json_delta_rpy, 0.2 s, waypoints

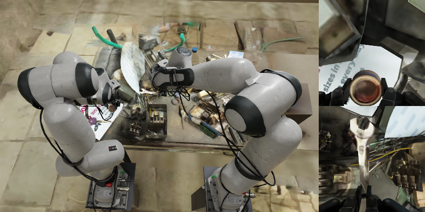R 438 57 175, 1 30 -95, 100 -2 0, 13. L 415 367 27, 0 0 -100, 0 -100 0, 52. Camera -197 24 1115, 50 3 -86, 5 -100 -1

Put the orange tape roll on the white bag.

{"right": {"position": {"x": -6.0, "y": 5.2, "z": 8.9}, "rotation": {"roll": 1.5, "pitch": 0.4, "yaw": 1.1}, "grip": 0.00}, "left": {"position": {"x": 4.1, "y": -0.6, "z": -3.7}, "rotation": {"roll": 0.1, "pitch": 0.1, "yaw": 0.2}, "grip": 0.13}}
